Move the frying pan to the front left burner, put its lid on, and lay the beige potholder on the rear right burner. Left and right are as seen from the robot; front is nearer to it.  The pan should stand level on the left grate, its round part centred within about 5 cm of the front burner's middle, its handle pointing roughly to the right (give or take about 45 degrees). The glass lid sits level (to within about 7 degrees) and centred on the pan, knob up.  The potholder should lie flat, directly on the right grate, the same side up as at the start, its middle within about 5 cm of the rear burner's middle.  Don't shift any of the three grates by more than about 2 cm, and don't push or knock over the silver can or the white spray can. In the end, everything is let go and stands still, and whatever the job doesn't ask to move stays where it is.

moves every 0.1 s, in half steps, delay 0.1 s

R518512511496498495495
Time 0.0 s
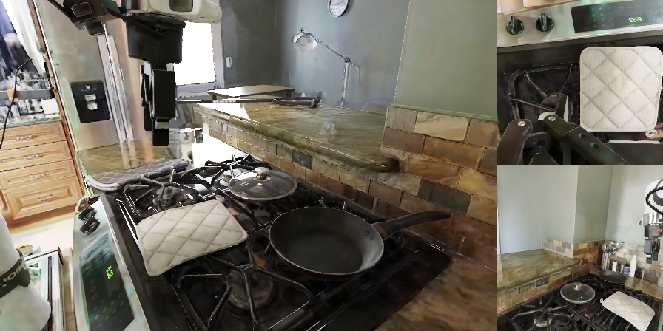C522 R461531357485599495457498590088e355455330

R539524523491494490495
R568544541484490484489
R590560555476486478492
R605572564473486475486
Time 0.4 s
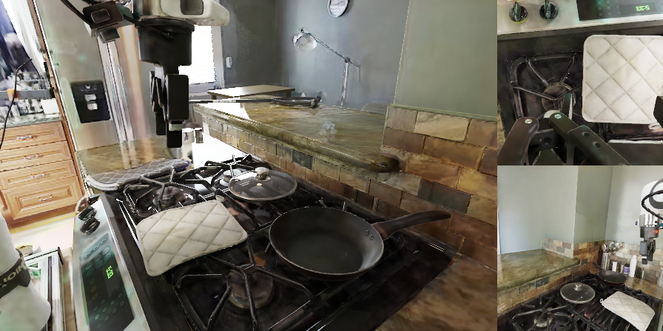C522 R467533361491599492455503589078e359454332

R611578569470484474492
R614578570470484474486
R616576569470484474491
R618572570472486473485
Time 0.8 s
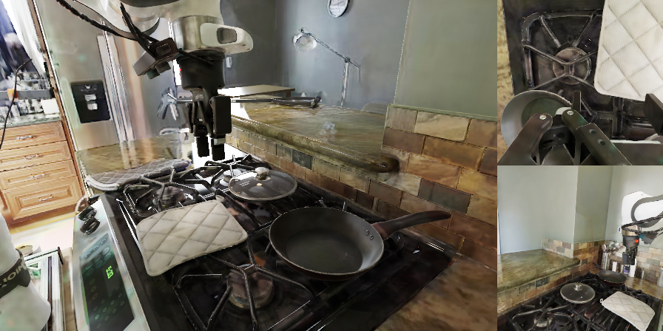C522 R483545370506597478449522583061e371450339

R621568572472486471492
R620564570474486473487
R616562569475486475493
R596550555481490481492
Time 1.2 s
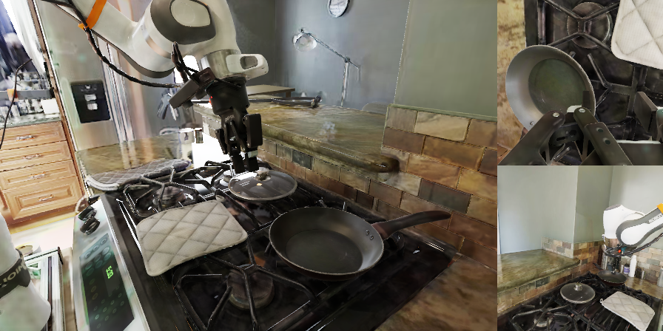C522 R499555380522591466447541574045e386449348

R578538544486492484500
R553520527492496490500
R533506517496498493500
R518496509
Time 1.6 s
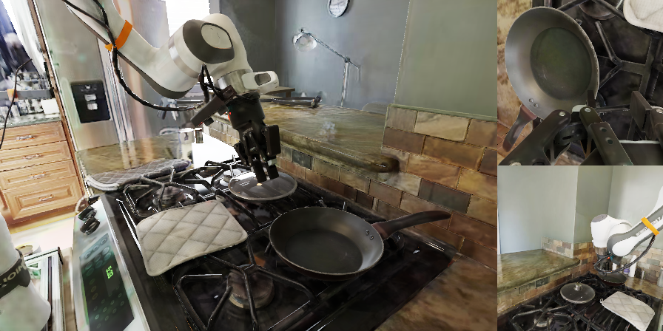C522 R508562386529587460447549569040e398451355

R512492504
R508494504
R505494503
R505496503
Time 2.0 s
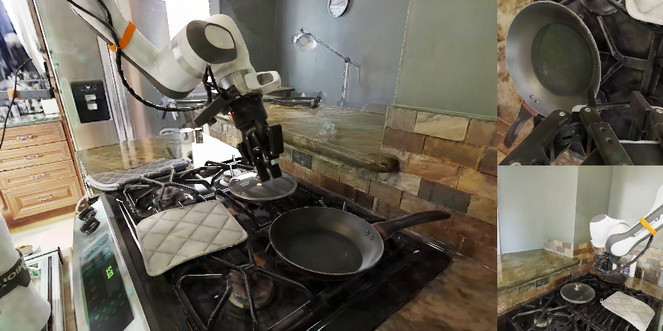C522 R510561386530587460447549569040e399451355

R505496503
R505496503
R505496503
R505496503
R503498501
R503498501
hold
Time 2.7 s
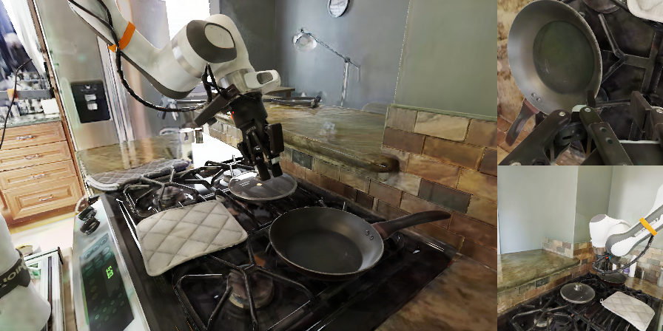C522 R510561387531586460447550568040e399451355

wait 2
R507520489
R514538479
R523562467
R525576460
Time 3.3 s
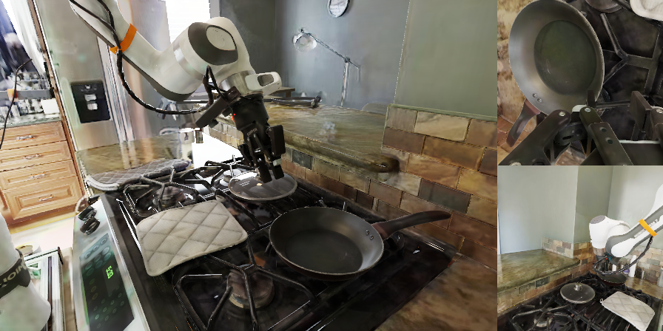C522 R511563386531586459448551568040e401452356

R520570464
R515564468
R510554473
R510544478
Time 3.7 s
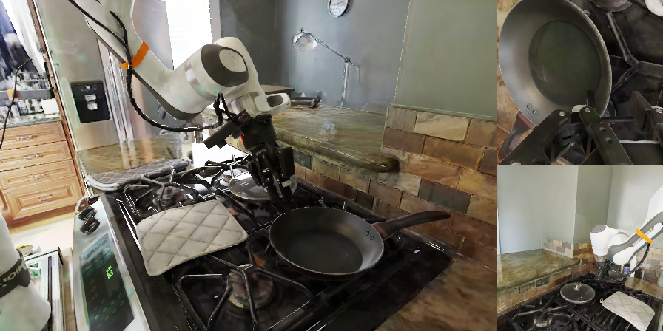C522 R515572381531586459448551568040e407453357

R506538479
R504532482
R503528484
R501522485
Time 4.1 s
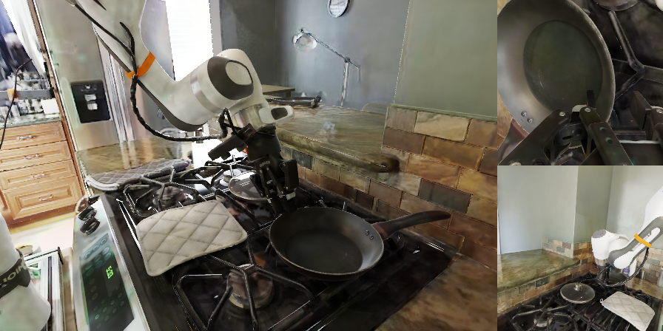C522 R517578378531586459448551568040e411455358

R502520487
R502520487
R504520486
R502518487
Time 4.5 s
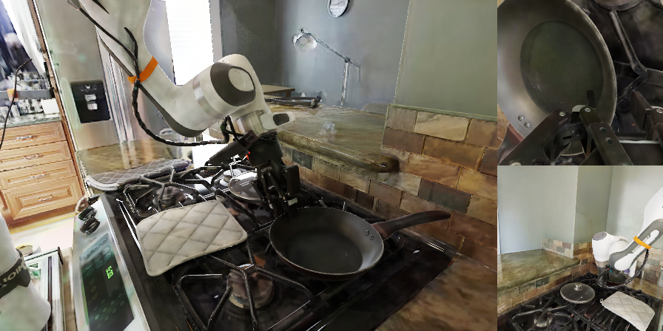C522 R517580377531586459448551568040e412455358

R501514489502500499460
R499508492502500499460
R500506494502500499463
R500504494502500499474
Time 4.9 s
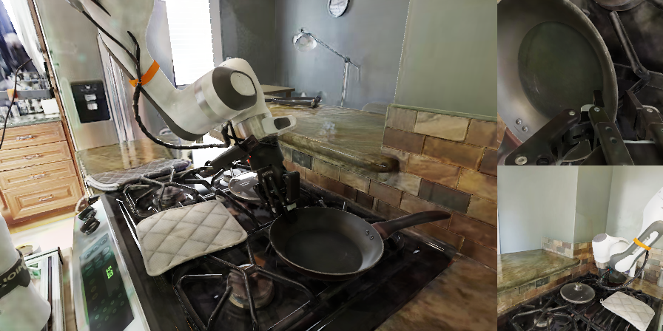C522 R518582377531586459448551568021e413456358

R500502494502500499484
R500502494502500499494
R500502494
R500500494
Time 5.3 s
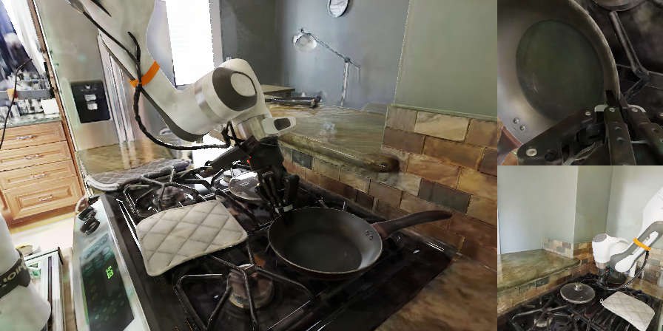C522 R518582377530586459447551568004e414456358

R500500494
R500500494
R500500494
R500500494
R500500494
R498500494
R497500497
R495500497
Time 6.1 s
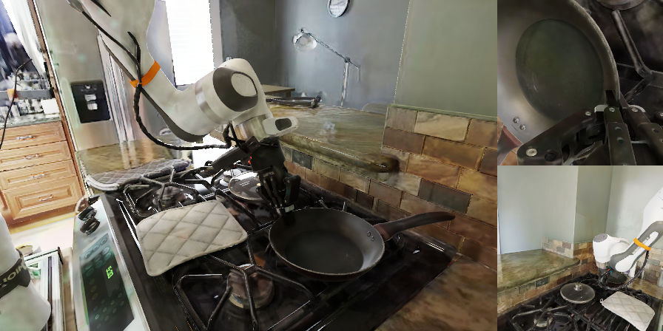C522 R519582376531586460448551569004e413456358

R493500498
R493500498
R493500498
R493502498
R493500498
R493474498
R493448498
R491404499
R492360501
R477330512498502501496
R463318527496506501496
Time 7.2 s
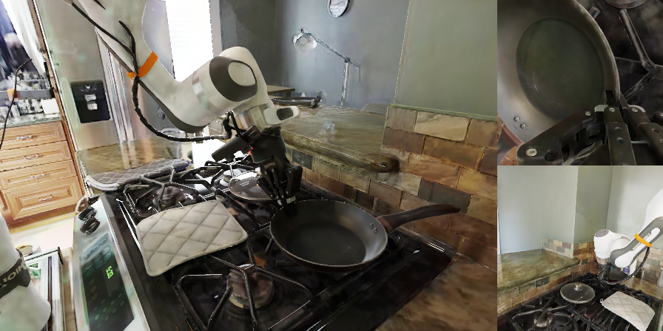C522 R519574376531587461449550570004e409454357

R432350562496512501496
R407388590497516503496
R389434610497522505496
R385462616497526505496
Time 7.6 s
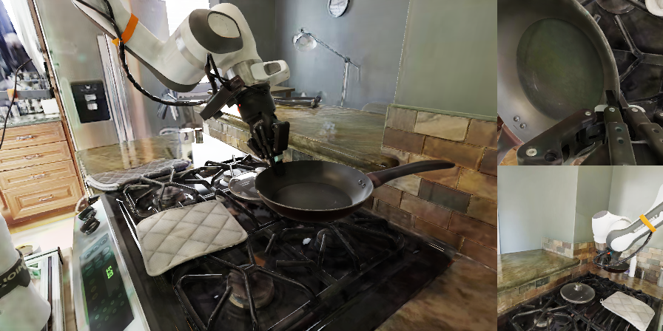C522 R512555384529586459453551572004e398451354

R387476616497528503496
R390478614497530503496
R392480614497530503496
R394480617497530503496
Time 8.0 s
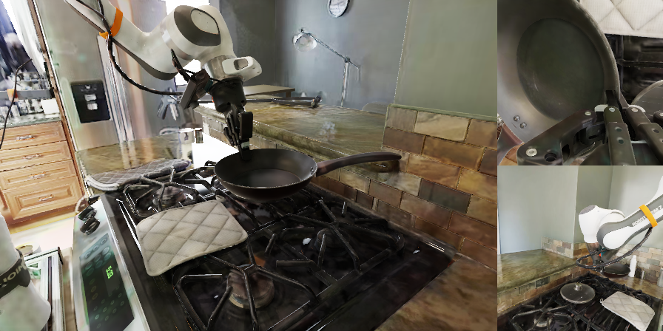C522 R495554401523586455463550578004e395451357

R394482619497530503496
R394484619497530503496
R392484620497532505496
R390484621496532506496
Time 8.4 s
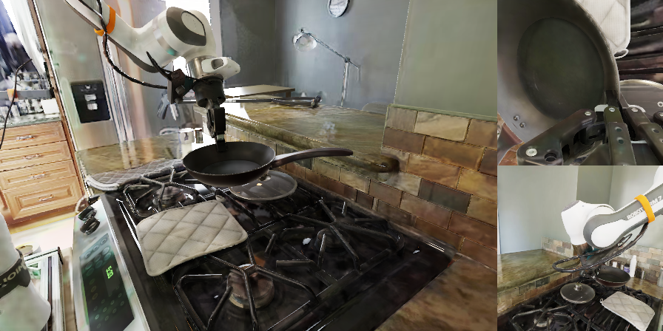C522 R479554418518587453475550583004e397452362

R390484621496530506496
R388484621496530508496
R387484622494530508496
R386484620494530508496
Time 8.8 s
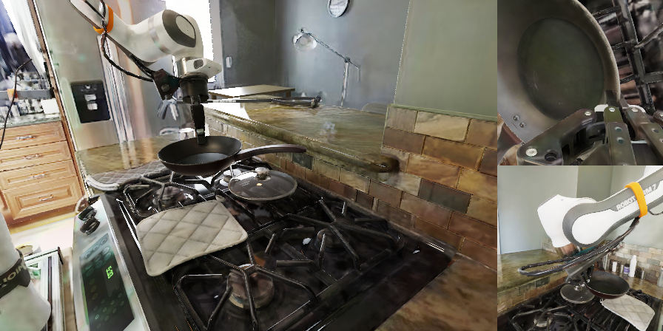C522 R464555435511587452487549586004e401455370

R384484621494530508496
R383484619494530508496
R388502613495530510496
R392518605493528511496
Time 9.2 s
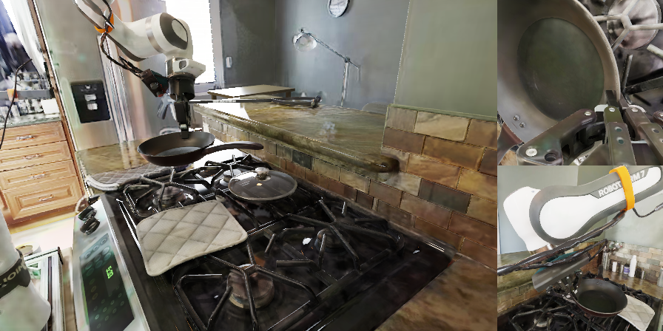C522 R449556453505587452500548588004e405460379

R416552576493520511496
R439578550493514511496
R459588524493510511496
R473590513495506510496
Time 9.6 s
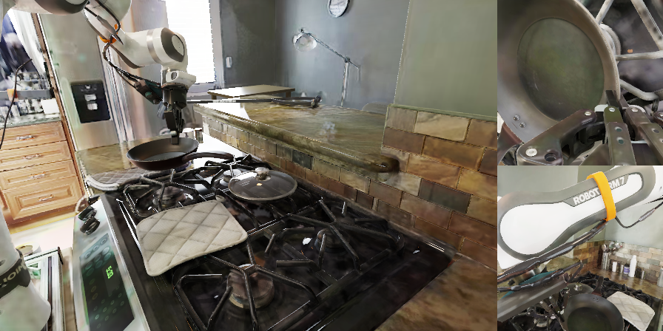C522 R439566464500587451507549587004e409466389

R479564507496504508496
R484542501496502506496
R485522499
R484512497
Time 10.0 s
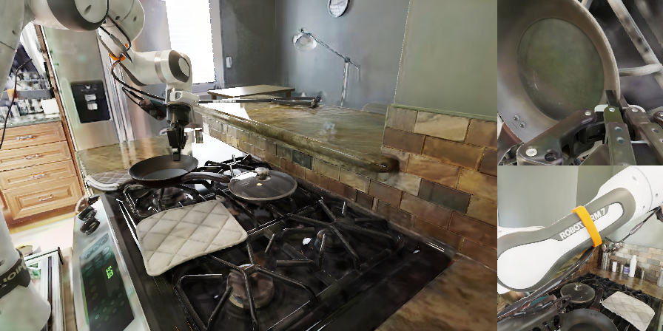C522 R438579466496587450508550586004e412471394

R486508496
R486510496
R485504494
R485500494
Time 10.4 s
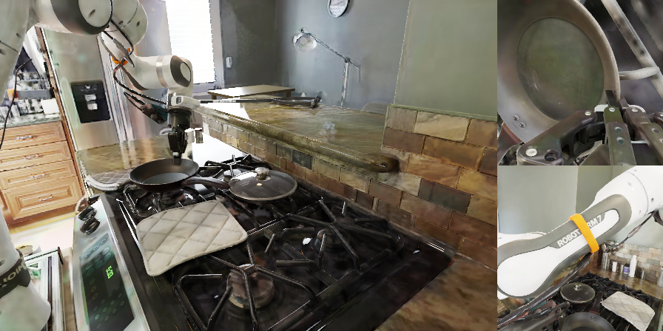C522 R438582466495587450508550586004e413472395

R485500494
R485500494
R485500494
R485500494
R485500494
R487500494
R487500494
R487500494
R489500493
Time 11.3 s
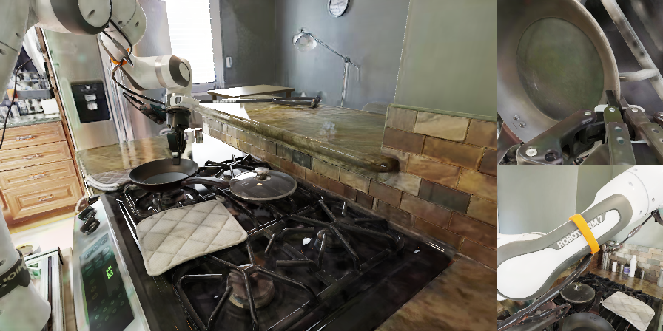C522 R438582466496586450508550586004e413472395

R491500492
R491500492
R494500494
R494500494
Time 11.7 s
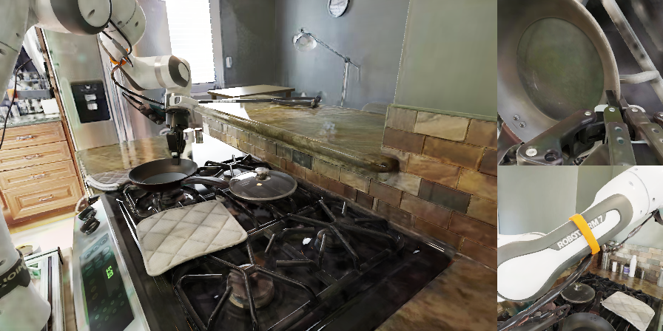C522 R437582466496586450508551586004e412472395

R496500495
R496500495
R496500495
R496500495501502502526
R496500495501502502526
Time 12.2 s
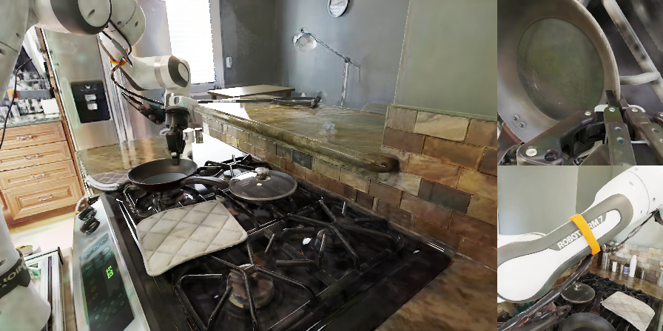C522 R437582466496586449507551586005e412472395

R497500497501502502524
R501496502503500501514
R502494506503500501505
R503492508
